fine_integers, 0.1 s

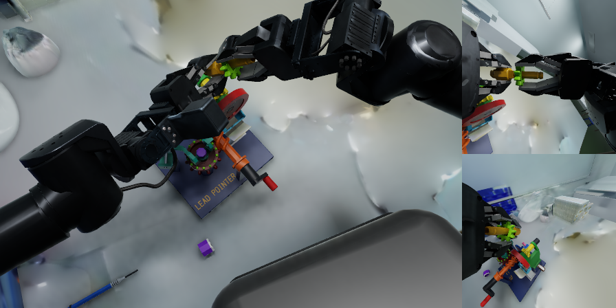R 441 -71 341, 37 62 -69, -45 -52 -72, 47. L 459 -41 310, 54 -78 -32, -73 -24 -64, 27. Camera 164 42 907, 23 -9 -97, -36 -93 0
44069,-7079,34113,-22107,7602,-2101,4679,45890,-4051,31045,16094,-18471,17530,2689

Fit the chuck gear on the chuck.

44297,-6807,33697,-22119,7640,-2126,2244,45889,-4035,31025,16109,-18474,17529,260
